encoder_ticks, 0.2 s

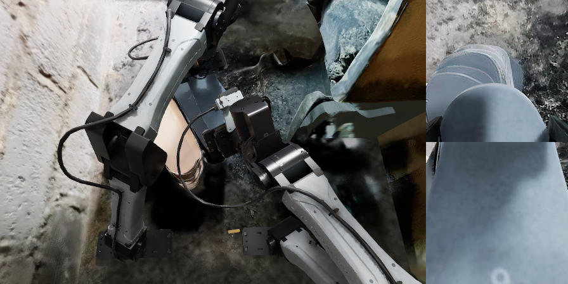R joints 28 61 46 -31 1 1, 277 -50 165, 62 32 -72, 46 -89 0, 98. L joints -28 125 132 -86 -12 -46, 418 15 182, 26 10 -96, 34 -94 -1, 70. Camera 46 -10 717, 32 -2 -95, -2 -100 1
2367,2740,2568,1699,2055,2056,98,1732,3473,3548,1073,1908,1522,70

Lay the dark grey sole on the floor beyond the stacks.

2366,2743,2584,1699,2054,2055,98,1732,3473,3548,1073,1908,1522,30
